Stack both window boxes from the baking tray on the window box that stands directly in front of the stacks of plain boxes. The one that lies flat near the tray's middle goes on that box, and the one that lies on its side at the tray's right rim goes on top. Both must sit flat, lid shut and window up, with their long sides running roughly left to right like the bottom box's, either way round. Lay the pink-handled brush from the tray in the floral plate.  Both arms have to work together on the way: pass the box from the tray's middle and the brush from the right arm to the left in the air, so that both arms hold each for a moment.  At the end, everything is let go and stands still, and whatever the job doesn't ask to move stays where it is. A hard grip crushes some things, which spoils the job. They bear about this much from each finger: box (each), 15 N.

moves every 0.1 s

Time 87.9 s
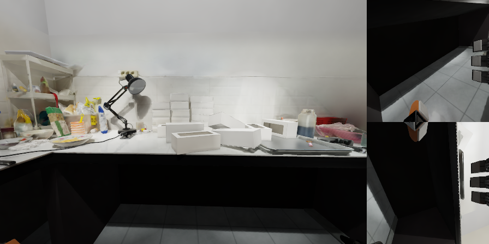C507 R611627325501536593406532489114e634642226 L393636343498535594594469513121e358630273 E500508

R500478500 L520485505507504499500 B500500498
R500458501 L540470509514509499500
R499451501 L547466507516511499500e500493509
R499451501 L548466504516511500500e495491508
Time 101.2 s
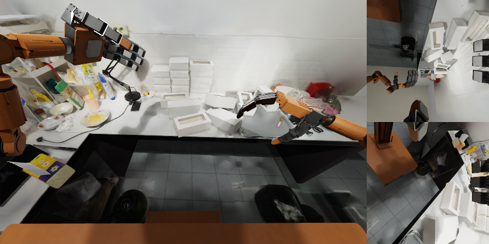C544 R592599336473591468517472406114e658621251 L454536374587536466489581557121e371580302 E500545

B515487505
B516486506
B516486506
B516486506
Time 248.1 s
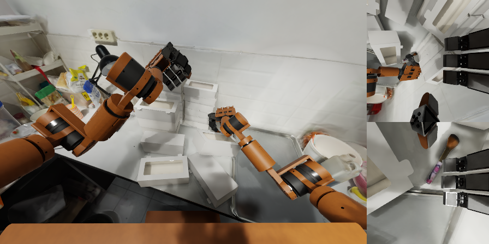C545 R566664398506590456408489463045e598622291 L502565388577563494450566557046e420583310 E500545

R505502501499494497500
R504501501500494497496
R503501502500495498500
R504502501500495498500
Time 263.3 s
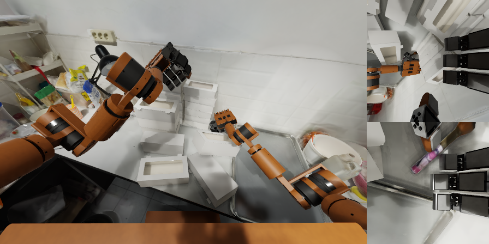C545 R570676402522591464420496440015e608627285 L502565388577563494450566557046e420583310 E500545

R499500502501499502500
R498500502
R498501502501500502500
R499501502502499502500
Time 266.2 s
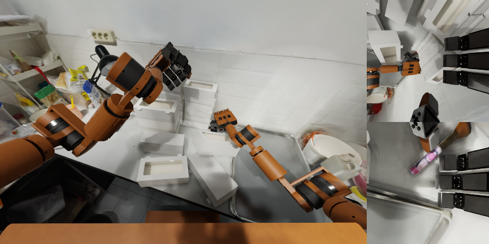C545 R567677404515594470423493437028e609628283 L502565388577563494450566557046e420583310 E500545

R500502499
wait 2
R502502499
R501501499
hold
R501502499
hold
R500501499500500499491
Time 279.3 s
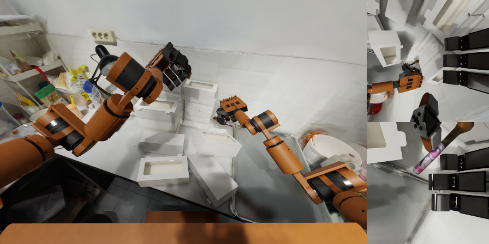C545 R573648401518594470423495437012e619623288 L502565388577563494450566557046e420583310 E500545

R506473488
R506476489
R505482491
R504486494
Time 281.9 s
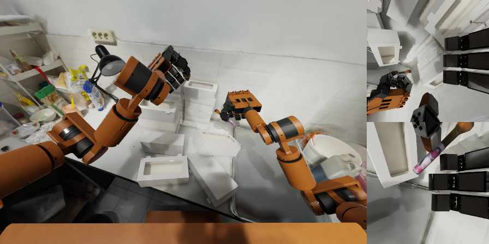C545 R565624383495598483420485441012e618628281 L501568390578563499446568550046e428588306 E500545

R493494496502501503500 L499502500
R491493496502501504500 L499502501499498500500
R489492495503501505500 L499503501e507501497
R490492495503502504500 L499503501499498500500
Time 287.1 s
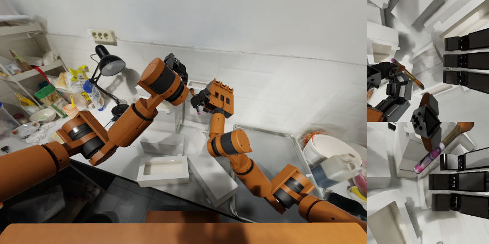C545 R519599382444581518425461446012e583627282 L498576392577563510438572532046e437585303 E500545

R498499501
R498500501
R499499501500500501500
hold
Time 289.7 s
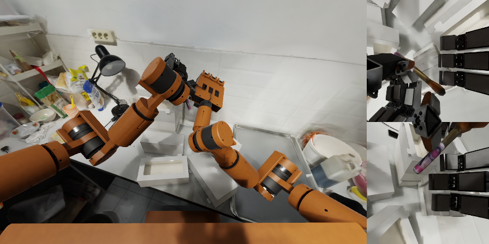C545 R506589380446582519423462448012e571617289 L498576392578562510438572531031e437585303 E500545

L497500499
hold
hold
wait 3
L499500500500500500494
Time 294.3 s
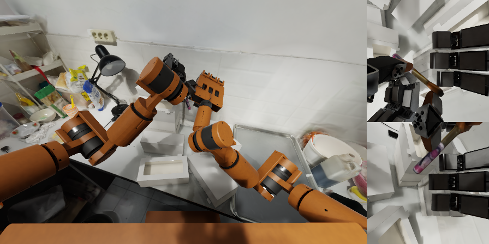C545 R506589380446582519423462448016e571617289 L497576392577563510438572531011e436585303 E500545

R500500500500500500508
hold
hold
hold
R500500500500500500508
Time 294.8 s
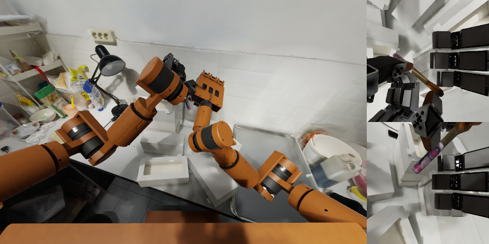C545 R506589380446582519423462448023e571617289 L497576392577563510438572531011e436585303 E500545

R500500500500500500508
hold
hold
hold
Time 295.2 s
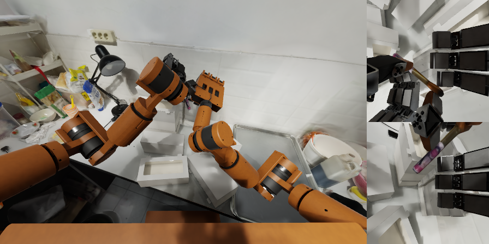C545 R506589380446582519423462448027e571617289 L497576392577563510438572531011e436585303 E500545

hold
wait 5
R499500500500500500529
R499499499500500500529
R497498497500500500508
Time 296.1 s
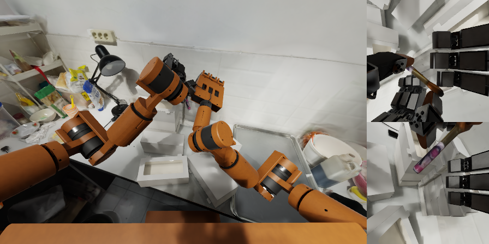C545 R505589380446582519423462449056e571617289 L497576392577563510438572531011e436585303 E500545

R496496496
R499491493
R503488491
R508482487
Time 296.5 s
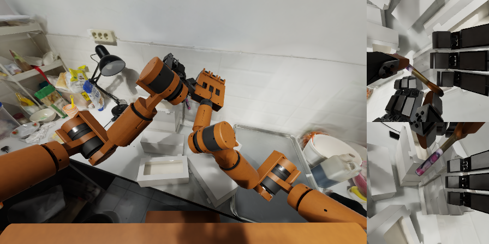C545 R506586378447583519423462449056e570616289 L497576392577563510438572531011e436585303 E500545

R513477483
R519474479
R523474478e507497507
R519483486e508498506
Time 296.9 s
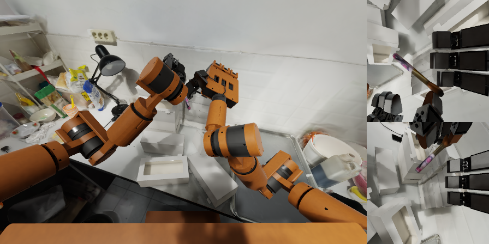C545 R514574368447582519423462448056e571615291 L497576392577563510438572531011e436585303 E500545

R513492494
R512495496
R512496496
R510496496
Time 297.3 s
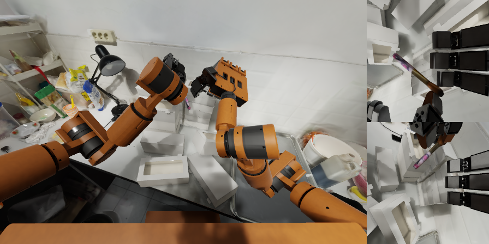C545 R519572366447582519423462448056e573615292 L497576392577563510438572531011e436585303 E500545

R509497497
R508497498
R507497498
R504498499
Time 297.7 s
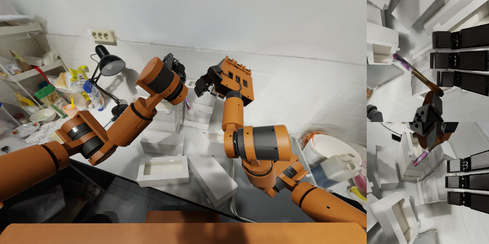C545 R522570365447582519423462448056e575616292 L497576392577563510438572531011e436585303 E500545

R504499499
R506499499
R506499500
R505500500
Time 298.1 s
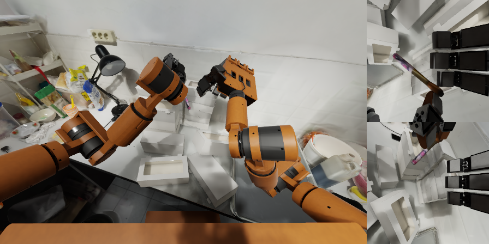C545 R524570365447582519423462448056e576616292 L497576392577563510438572531011e436585303 E500545

R505500499
R504499499
R504499500
R503499500
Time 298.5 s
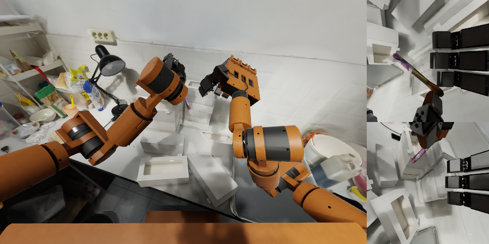C545 R526570365447582519423462448056e577616292 L497576392577563510438572531011e436585303 E500545

R503500500
R503500500
R503500500
R502500500
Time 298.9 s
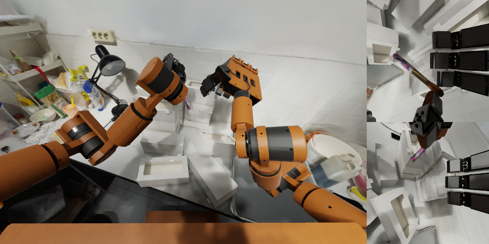C545 R527570365447582519423462448056e578617292 L497576392577563510438572531011e436585303 E500545

R502499500
R502499500
R502500499e499503496
R502500499e499503496
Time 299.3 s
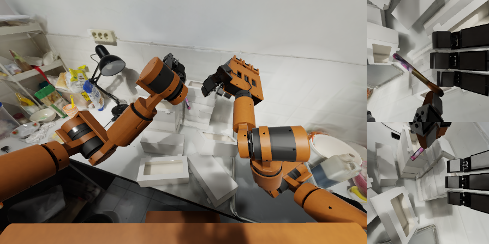C545 R528570365447583519423462449056e578617292 L497576392577563510438572531011e436585303 E500545

R502500500
R502499500
R502499500
R502499500
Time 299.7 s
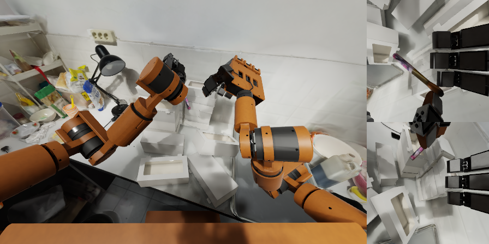C545 R529569365447582519423462449056e578617292 L497576392577563510438572531011e436585303 E500545

R502500500
hold
hold
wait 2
L494501502e495502502
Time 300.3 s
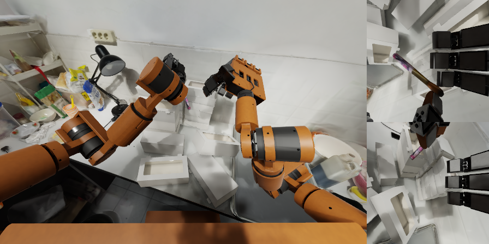C545 R530569365447582519423462449056e579617292 L496576392577563510438572531012e435585304 E500545

L477505507500499503500e483506506
L454510512499498506500e468510510
L435513513497498508500e453512512
L419515512497497511500e440514512
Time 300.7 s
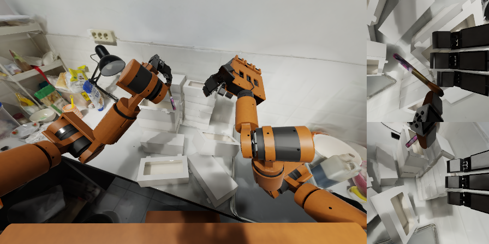C545 R530569365446582519423462449056e579617292 L475580396570570510430566528011e420589307 E500545

L408515507497497513500e432513508
L403515499497498515500e426512502
L404514491497498517500e424508496
L410512484497498518500e428503491
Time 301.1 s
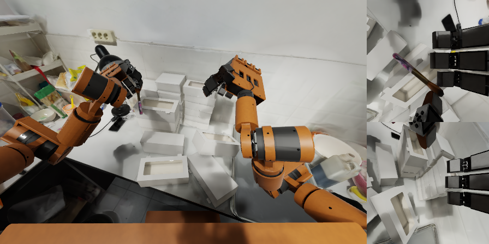C545 R530569365446582519423462449056e578617292 L436586394552585508416549523011e391593307 E500545

L420509480497499517500e436500487
L433507479496499515500e446498485
L450505481497499512500e461497487
L471502488498499507500e477498491
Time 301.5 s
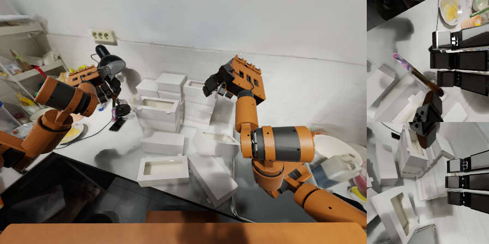C545 R530569365446582519423462449056e579617292 L412588386534594504408533520011e371593302 E500545

L489501495499500503500e491499497
L498501499
hold
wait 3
L498501503e499500499
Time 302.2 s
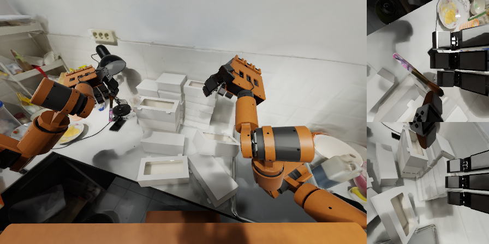C545 R530569365447582519423462449056e579617292 L409589385532595503407530520011e368592301 E500545

L490504510500499503500e495500498
L478509518500498507500e490500495
L467514525500498510500e484500492
L456520530499498513500e479499489
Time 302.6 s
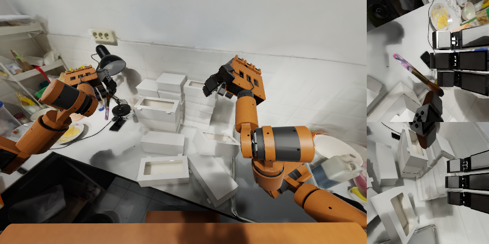C545 R530569365446582519423462449056e579617292 L401592392524597504404522518012e365592299 E500545

L446524532498499515500e476498487
L435530531497499516500e473497484
L427535529495499517500e473496482
L421538523493500518500e474495482
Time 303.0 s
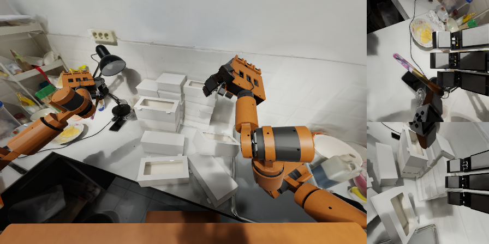C545 R530569365447582519423462449056e579617292 L370607406497600498401497516012e353591292 E500545

L415541517492501518500e473494480
L412542508491501517500e475493479
L411542499489501516500e477492480
L410541491488501515500e478491480
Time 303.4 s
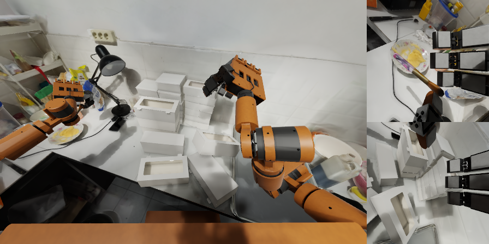C545 R530569365446582519423462449056e579617292 L333625408473595484405476519012e343588283 E500545

L417536484488500512500e481491482
L426531480489500510500e484492484
L439525480491500508500e487494486
L455517483493500505500e491495490
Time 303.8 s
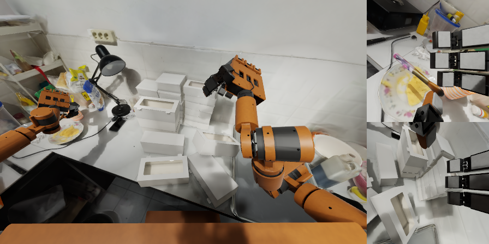C545 R530569365446582519423462449056e579617292 L304637400461587470409467523012e337585277 E500545

L474510489495500503500e494497494
L490504496e498499498
L498501499
hold
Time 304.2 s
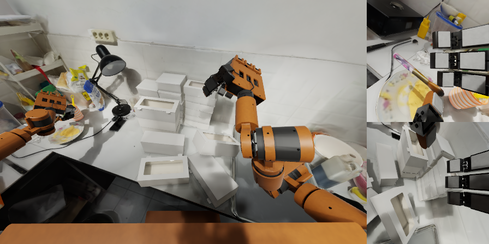C545 R530569365446582519423462449056e579617292 L299638398459585467409466524012e336584276 E500545

hold
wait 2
L500502503e501502501
L500506509502501500500e506507506
L501514516503503499500e512512510
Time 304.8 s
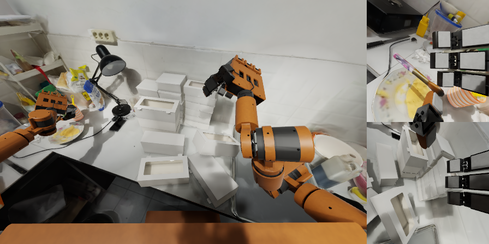C545 R530569365446582519423462449056e579617292 L299640401459586469409466525012e338586278 E500545

L503523519501503500500e519517515
L506532517499503500500e524520517
L509538513498504499500e525520515
L510540507496504498500e523518513
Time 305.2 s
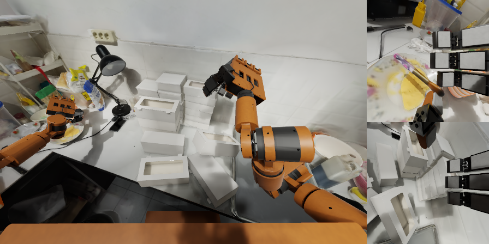C545 R530569365446582519423462449056e579617292 L301654407460587470410468529012e347593284 E500545

L510536503495503498500e519514510
L508524501497502499500e513509506
L504509500e505504502
hold
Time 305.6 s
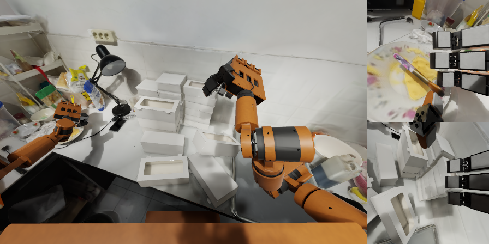C545 R530569365446582519423462449056e579617292 L304663408461586468410471533012e352597287 E500545

hold
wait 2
L500506500
L500511500
L501507500500500501510
